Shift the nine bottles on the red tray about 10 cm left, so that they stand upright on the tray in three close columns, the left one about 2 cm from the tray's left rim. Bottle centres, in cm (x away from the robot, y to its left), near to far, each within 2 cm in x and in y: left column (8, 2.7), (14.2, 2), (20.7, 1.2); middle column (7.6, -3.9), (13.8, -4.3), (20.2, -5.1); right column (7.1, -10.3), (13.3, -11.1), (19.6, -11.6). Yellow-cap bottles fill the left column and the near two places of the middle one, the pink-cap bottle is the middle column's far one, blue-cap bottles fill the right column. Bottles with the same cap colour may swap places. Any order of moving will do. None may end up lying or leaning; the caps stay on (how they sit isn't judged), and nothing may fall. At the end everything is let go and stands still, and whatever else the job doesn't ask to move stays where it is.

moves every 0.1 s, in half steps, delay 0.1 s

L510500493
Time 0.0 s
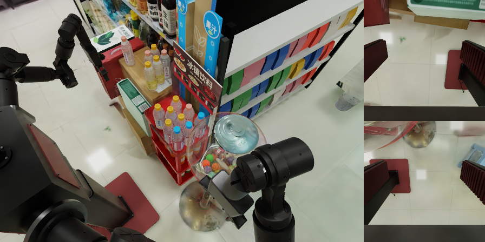C559 R525674275499600502563502423087e549642228 L384731461502600504566502425087e337704455

L521498492503500497500
L526496489505500495500e486482518
L526496489505500495500e480474526
L523496492505502496500
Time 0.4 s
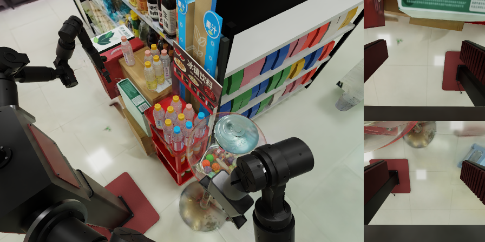C559 R525674275499600502563502423087e549642228 L388731458504600504565500424087e338703456

L523498492
L522498490505500496500e496482516
L524496489505500495495e491478519
L523496492505502496495
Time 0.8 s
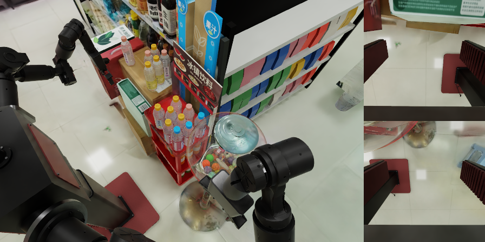C559 R525674275499600502563502423087e549642228 L393731455506600506564500423087e338701458

L524496489505500496495
L526496489503500495500
L526496489503502495500e503484512
L526496489505500495500e502482514
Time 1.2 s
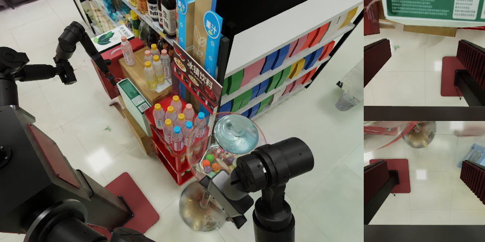C559 R525674275499600502563502423087e549642228 L397731452508599507563500423081e339700458

L523496492505500496500
L522496490503500497500
L524494489503500495500
L526496489505500495500
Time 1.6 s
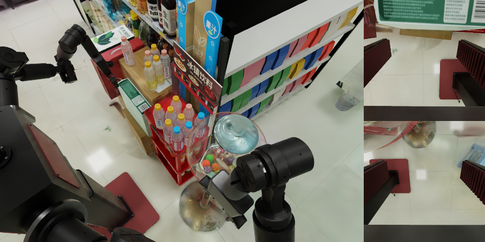C559 R525674275499600502563502423087e549642228 L401731449511599509563500422081e341698459

L526496489505500496500
L525494487505502496500
L525494487503500495500e513490503
L523496487503500495500e511490503
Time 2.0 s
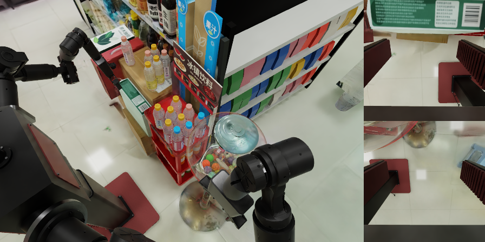C559 R525674275499600502563502423087e549642228 L406730445513598511562500421081e345698458

L524494489
L524494489505500495500
L525494487505500495500
L525494487505500495500
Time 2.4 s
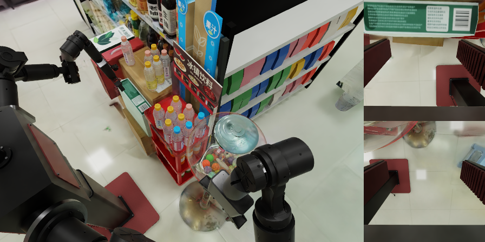C559 R525674275499600502563502423087e549642228 L411730442516598513561500421081e348697457

L525492487
L525492487503500497500
L523492487503502495500
L527486486505502495500
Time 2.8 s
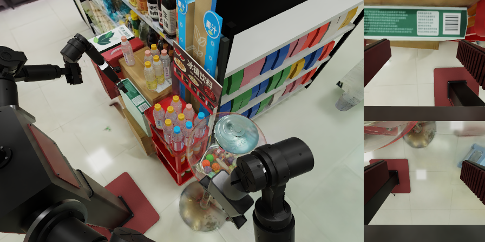C559 R525674275499600502563502423087e549642228 L416729438519597514560500420081e353697455

L531478483505500495500
L542466474506502492495
L550458465506502490495
L562450456507502490495
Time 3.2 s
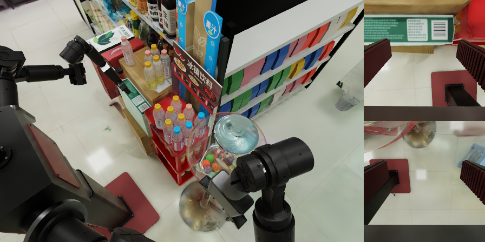C559 R525674275499600502563502423087e549642228 L423724433523596516559499419079e361694453

L569444451509504489500
L572442447509506487500
L572442445509504487500
L572442445509504487500
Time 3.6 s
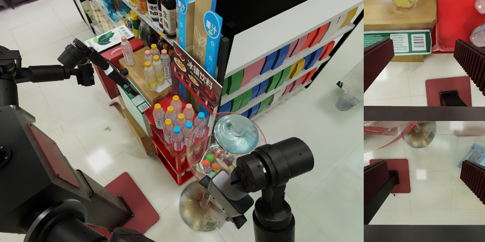C559 R525674275499600502563502423087e549642228 L436714422531593520556499417076e377688446

L570440445509504487500
L570440445509504487495
L569440443509504487495
L569440443507502488500
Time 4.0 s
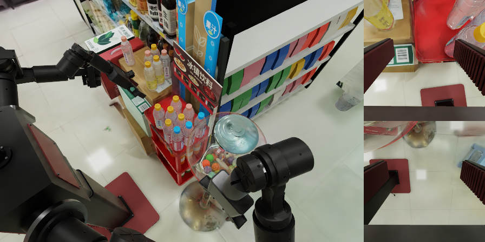C559 R525674275499600502563502423087e549642228 L450702411538589524553500415073e390679437

L567442444507502488500
L560446448507504488500
L554452454507504488500
L541464468506500490500
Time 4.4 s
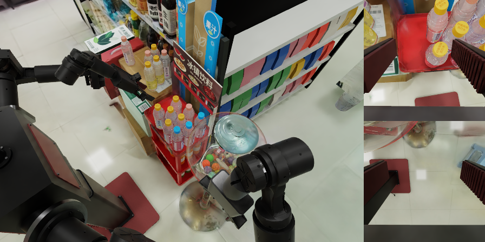C559 R525674275499600502563502423087e549642228 L462692399546585527551500414070e399670428

L529472477504500493500
L516484491
L506492500
L504496505
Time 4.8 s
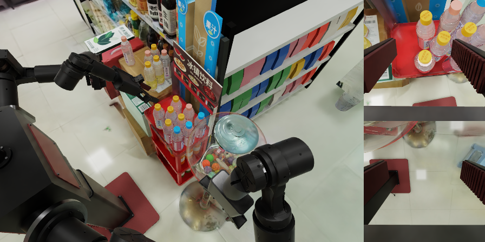C559 R525674275499600502563502423087e549642228 L467688394549583528550500413070e402666424

L502496506
L502496506
L504498505
L503498503
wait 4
L501512502500500500480
L503524503500500500480
L504530501500500500486
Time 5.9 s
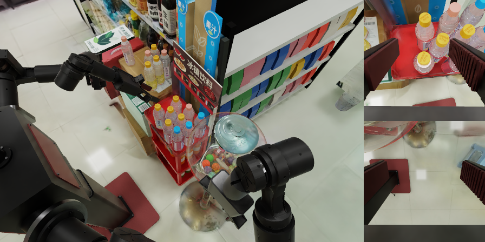C559 R525674275499600502563502423087e549642228 L468688394550582529550500413055e402666424

L504530501
L502522501
L501524502
L501528502
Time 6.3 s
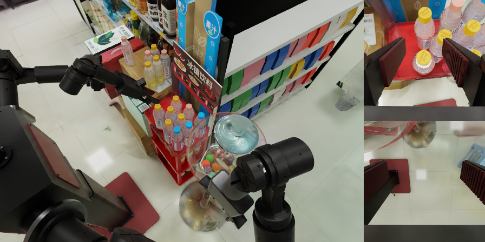C559 R525674275499600502563502423087e549642228 L468694394550582529550500413048e400669425

L502532501
L502530501
L501522502
L501524502
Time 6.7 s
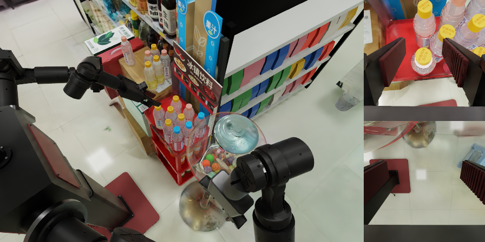C559 R525674275499600502563502423087e549642228 L469699395550582529550500413048e399673426

L502528501
L502530501
L501530502
L501524502
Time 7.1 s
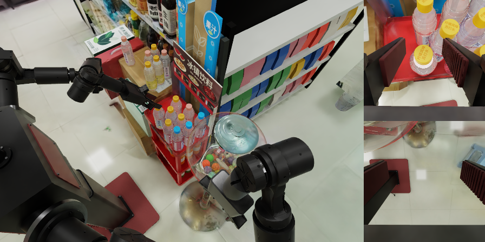C559 R525674275499600502563502423087e549642228 L469704395550582529550500413048e397676427

L503524503
L503526503
L503526503
L501526504
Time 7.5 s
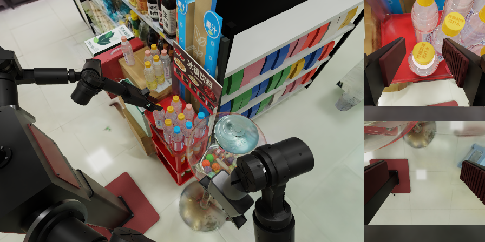C559 R525674275499600502563502423087e549642228 L470709395550582529550500413048e395679428

L501522504
L501514504
L500506500501500502474
L500502500500500500474
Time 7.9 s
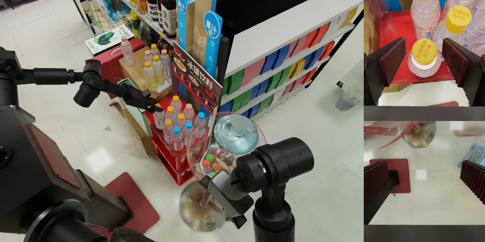C559 R525674275499600502563502423087e549642228 L470713396550582529550500413045e394681429

L500500500500500500482
L500500500500500500493
L500500500500500500493
L500500500500500500493
L500492500
L500484500
L493482510
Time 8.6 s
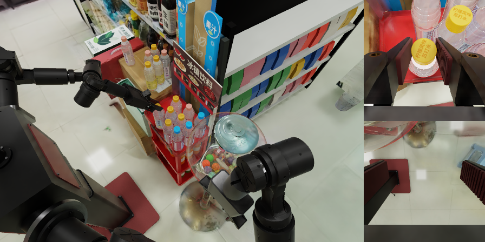C559 R525674275499600502563502423087e549642228 L470713396549582529550500414030e394680429

L487478520
L484480523
L484480523
L492488515
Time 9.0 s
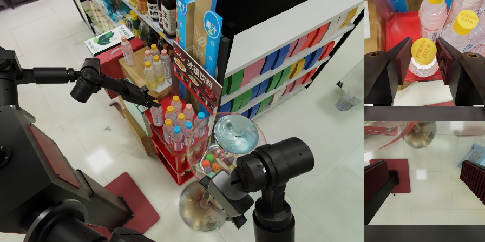C559 R525674275499600502563502423087e549642228 L467709399549582529550500414030e393680431

L497496505
hold
hold
L495502512
L492502523
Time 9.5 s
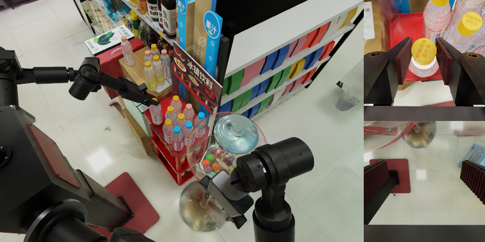C559 R525674275499600502563502423087e549642228 L466708401549582529550500414030e392679433

L489502528
L489502526
L488506522
L486510523
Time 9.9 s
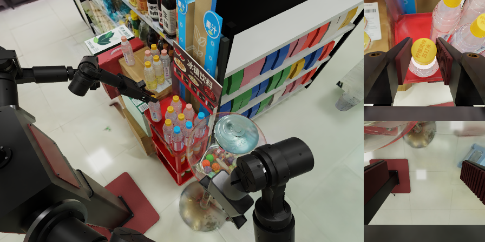C559 R525674275499600502563502423087e549642228 L464709406549582529550500414030e389681436

L484510523
L482510524e480522510
L489506513e487518499
L493508510
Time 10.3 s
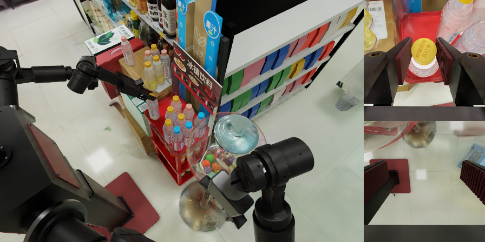C559 R525674275499600502563502423087e549642228 L461711410549582529550500414030e386684439

L493514510
L496514507
L497512505
L499508502500500500521
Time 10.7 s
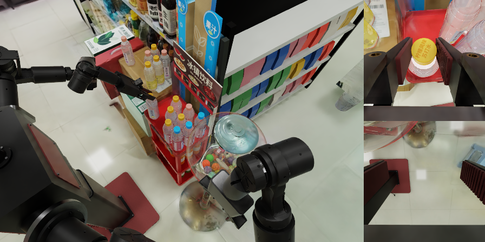C559 R525674275499600502563502423087e549642228 L460713412549582529550500414030e383686440

L500504500500500500521e499512490
L500498500500500500517e503512487
L499498498
L499486498
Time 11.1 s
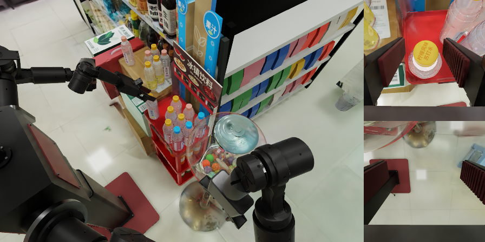C559 R525674275499600502563502423087e549642228 L460713412550582529550500414050e383687439

L500478500
L505468496
L508462492
L526458474
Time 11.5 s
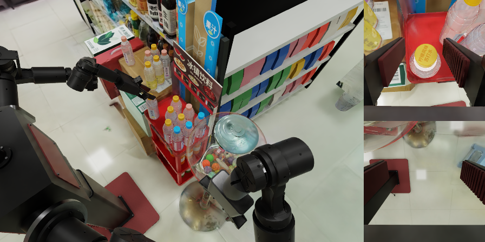C559 R525674275499600502563502423087e549642228 L460708412549582529551500414050e386685438

L543458461
L556452447e556458441
L562446441e558450434
L560448442
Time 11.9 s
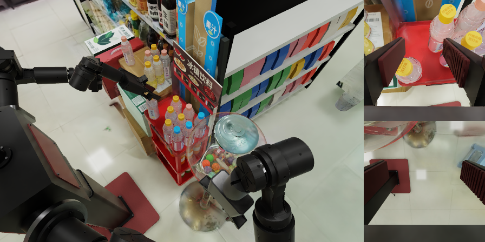C559 R525674275499600502563502423087e549642228 L469700404549582529551500414050e395677430

L554452448
L539464460
L529474469
L515488486
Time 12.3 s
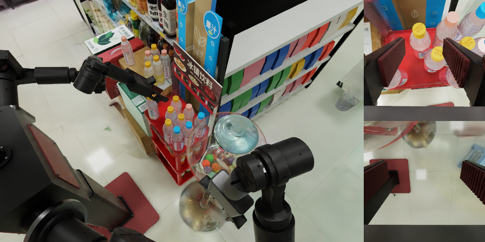C559 R525674275499600502563502423087e549642228 L479692395549582529551500414050e402668421

L505496495e502486501
Le500490506
hold
hold
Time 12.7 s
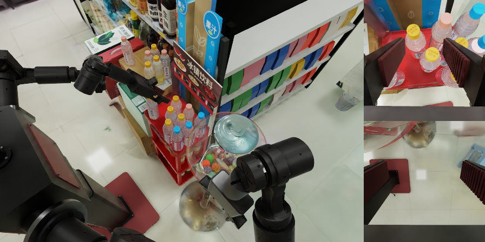C559 R525674275499600502563502423087e549642228 L480691393549582529550500413050e403666420

hold
L503510497
L507522496
L509528493
L509530493
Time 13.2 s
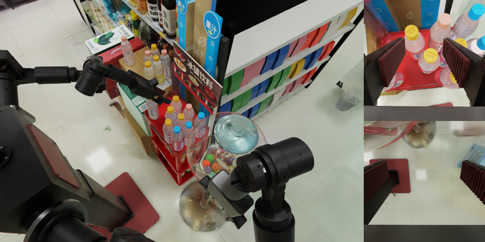C559 R525674275499600502563502423087e549642228 L481692393550582529550500413050e403667420

L509528493
L509528493e498500507
L505518496e499492511
L504518499
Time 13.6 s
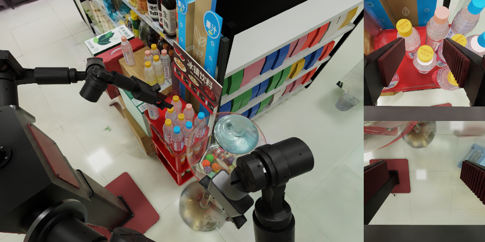C559 R525674275499600502563502423087e549642228 L483698391550582528550500413050e403669420

L504524501
L504530499
L504532499
L505530496
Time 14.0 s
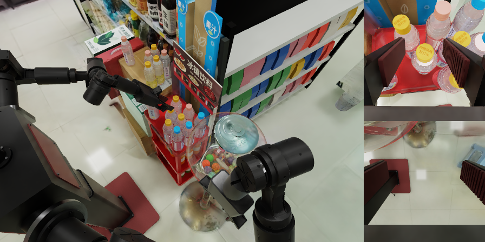C559 R525674275499600502563502423087e549642228 L484703391550582529550500413050e402670421

L505530496
L502520499e498498509
L502520501e497496511
L504524505
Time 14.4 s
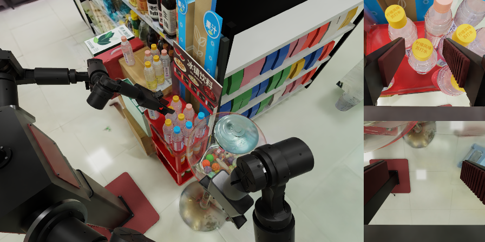C559 R525674275499600502563502423087e549642228 L484708390549582528550500413050e401672422

L503526503
L502526506
L503522503
L501514502
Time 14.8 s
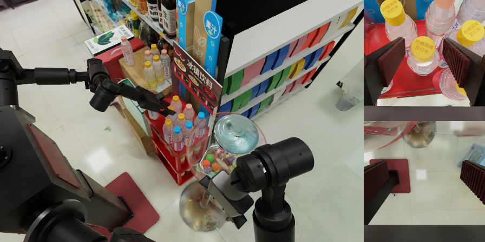C559 R525674275499600502563502423087e549642228 L485712391550582529550500413050e399674423

L501506502500500500473
L500502500500500500472
L500500500500500500481
L500500500500500500493
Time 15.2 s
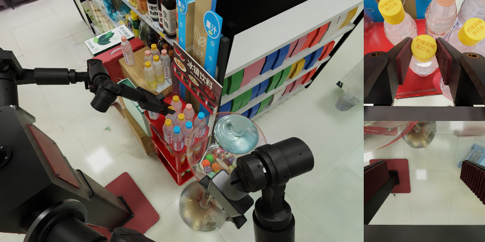C559 R525674275499600502563502423087e549642228 L485713391550582529550500413030e399675423

L500500500500500500493
L500500500500500500493
L500492500
L500484500
L489480505
L479480512
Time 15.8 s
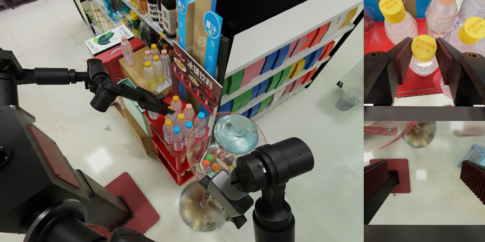C559 R525674275499600502563502423087e549642228 L485713391549582529550500413030e399674423

L476480517
L479480520
L489488513
L497496505
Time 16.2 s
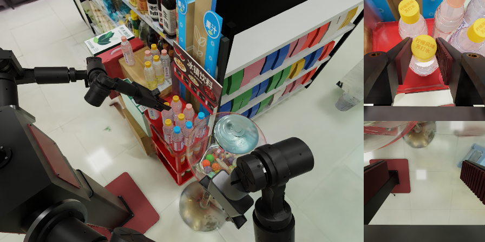C559 R525674275499600502563502423087e549642228 L480709395549582529550500414030e398674426

hold
hold
L492498508
L484498517
L481500522
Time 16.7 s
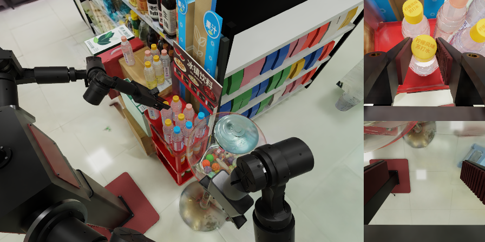C559 R525674275499600502563502423087e549642228 L479709396549582529550500413030e397674427

L486500518
L491500521
L492502525
L494502529
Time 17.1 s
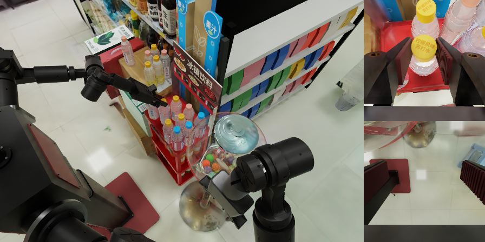C559 R525674275499600502563502423087e549642228 L476709400549582529550500413030e395675431

L494500524
L496500524
L499502527
L498504530
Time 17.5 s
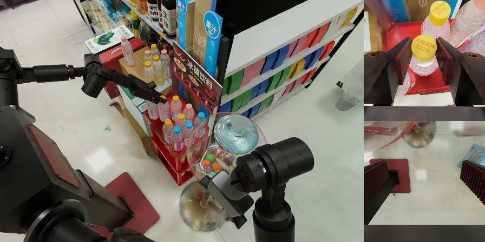C559 R525674275499600502563502423087e549642228 L475709405549582529550500414030e393676435

L498502523
L498502523
L499502527
L498504530
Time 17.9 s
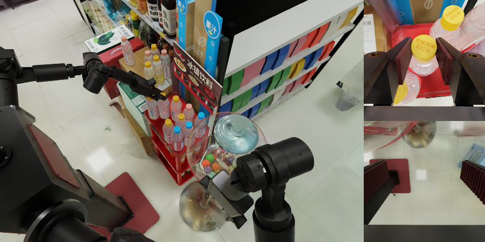C559 R525674275499600502563502423087e549642228 L475710411549582529550500414030e390677438

L498504523
L494504522
L492504525
L492504529
